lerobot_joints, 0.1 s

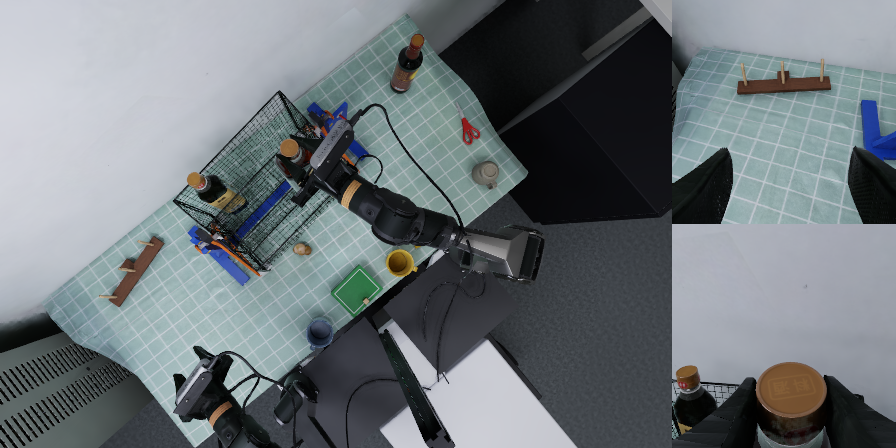R joints 35 88 -98 -36 37 37, 424 -77 438, 92 26 -31, 26 -96 -2, 35. L joints 12 43 -47 3 42 -3, 239 359 300, 79 25 -56, 27 -96 -5, 60. Camera 252 -44 1085, 3 -2 -100, -63 -78 0
{"right_j1.pos": 35.0, "right_j2.pos": 88.0, "right_j3.pos": -98.1, "right_j4.pos": -36.3, "right_j5.pos": 37.2, "right_j6.pos": 37.0, "right_grip.pos": 35, "left_j1.pos": 12.4, "left_j2.pos": 42.6, "left_j3.pos": -47.2, "left_j4.pos": 2.6, "left_j5.pos": 42.4, "left_j6.pos": -3.0, "left_grip.pos": 60}

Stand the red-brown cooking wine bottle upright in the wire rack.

{"right_j1.pos": 40.5, "right_j2.pos": 96.2, "right_j3.pos": -105.6, "right_j4.pos": -47.0, "right_j5.pos": 35.4, "right_j6.pos": 45.9, "right_grip.pos": 0, "left_j1.pos": 12.4, "left_j2.pos": 42.6, "left_j3.pos": -47.2, "left_j4.pos": 2.6, "left_j5.pos": 42.4, "left_j6.pos": -3.0, "left_grip.pos": 60}
